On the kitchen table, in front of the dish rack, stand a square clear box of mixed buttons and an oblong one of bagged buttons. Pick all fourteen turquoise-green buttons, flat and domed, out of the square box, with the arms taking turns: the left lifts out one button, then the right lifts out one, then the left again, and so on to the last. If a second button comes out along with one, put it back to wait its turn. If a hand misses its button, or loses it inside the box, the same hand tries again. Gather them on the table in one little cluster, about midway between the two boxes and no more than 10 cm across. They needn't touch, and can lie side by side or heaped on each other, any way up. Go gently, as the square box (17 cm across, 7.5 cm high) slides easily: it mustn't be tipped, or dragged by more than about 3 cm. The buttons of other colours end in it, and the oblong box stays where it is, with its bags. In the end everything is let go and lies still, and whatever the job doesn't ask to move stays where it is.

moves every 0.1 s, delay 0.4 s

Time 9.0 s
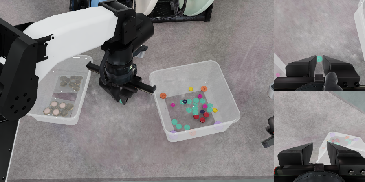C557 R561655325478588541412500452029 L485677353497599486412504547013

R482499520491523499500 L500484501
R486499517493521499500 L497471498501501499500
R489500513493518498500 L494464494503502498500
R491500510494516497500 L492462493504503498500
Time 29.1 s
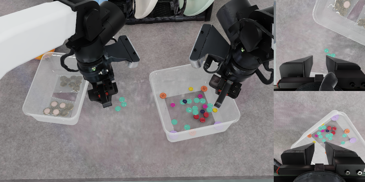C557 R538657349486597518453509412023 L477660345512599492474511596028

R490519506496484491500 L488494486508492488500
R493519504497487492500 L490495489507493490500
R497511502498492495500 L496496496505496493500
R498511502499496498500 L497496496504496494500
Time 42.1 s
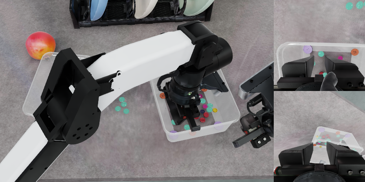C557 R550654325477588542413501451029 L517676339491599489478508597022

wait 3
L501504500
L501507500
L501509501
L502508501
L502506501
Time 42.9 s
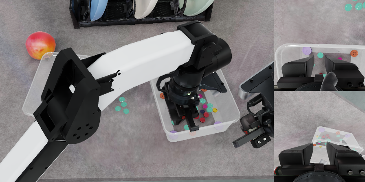C557 R550654325477588542413501451029 L516676340490599489479508597022

L502504501
L502502501501500499486
L502502501501500499486
L502502499500499499493
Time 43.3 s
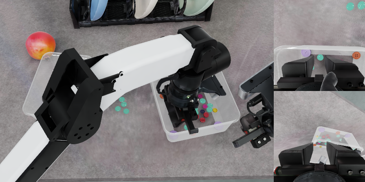C557 R550654325477588542413501451029 L516679339489599489479509597022

L502501498499499499495
L502501498499500499495
L502501498499500499495
L502489498
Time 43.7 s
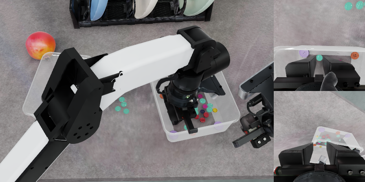C557 R550654325477588542413501451029 L516680340489599490478507597014

L501477498
L495458501502500498490
L489446503504500497490
L486446506504500496490
L483455509504500497490
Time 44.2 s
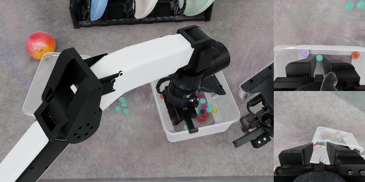C557 R550654325477588542413501451029 L516679340490599490478508597014

L487476507
L493488504
L497494502
L498494502
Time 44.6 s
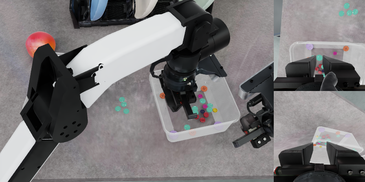C557 R550654325478588542413501451029 L514662341495600492478507597014

L498494502
L498494502
L499495501
L500496501
hold
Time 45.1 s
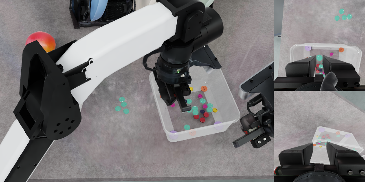C557 R550654325478588542413501451029 L511659342495600492478507597014

hold
hold
hold
L487501508
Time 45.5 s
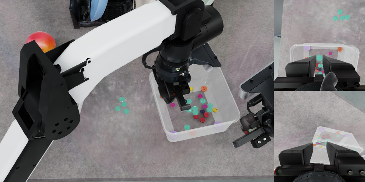C557 R550654325478588542413501451029 L511657342495600494478505597014

L474501516499500501490
L475500518
L474504519499500501490
L473509517499501502490
L473510517
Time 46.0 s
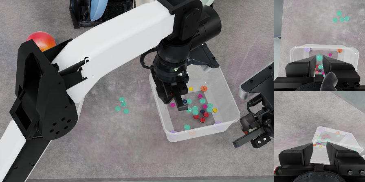C557 R550654325478588542413501451029 L509657343494600493479506598014

L475518518499500501490
L479525515499501501490
L483527513499501501490
L490531509
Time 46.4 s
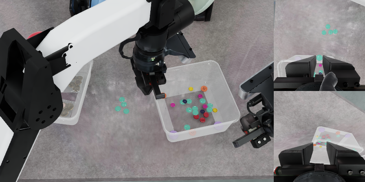C557 R550654325478588542413501451029 L498659350492599491478507597014

L495536506
L498533504
L500524503
L500517502
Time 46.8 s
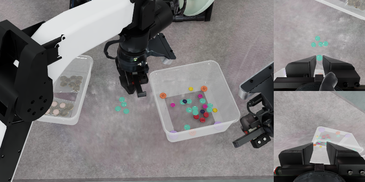C557 R550654325478588542413501451029 L489668355490599490478508597014

L500511501499499500514
L499507501
L499495500
L500484500499500500492
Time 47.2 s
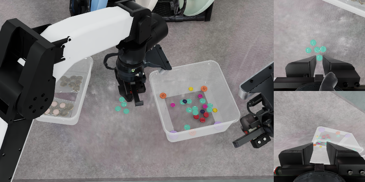C557 R550654325478588542413501451029 L489678356490599490479507597014

R498500503499501500491 L497473497500499499491
R497500505499501500491 L493465493501498497495
R496499507499501500495 L492462493502497496500
R490498516496504498500 L486468487502495493512
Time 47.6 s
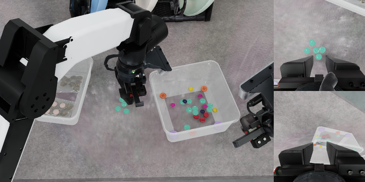C557 R550654325478588542413501451029 L489678356490599490479508597024

R485499525493506496500 L481475482503494490512
R488499522495506496500 L486482487503494490507
R488500524493508495500 L486487487505494489500
R485501528489510493500 L481491482505493487500
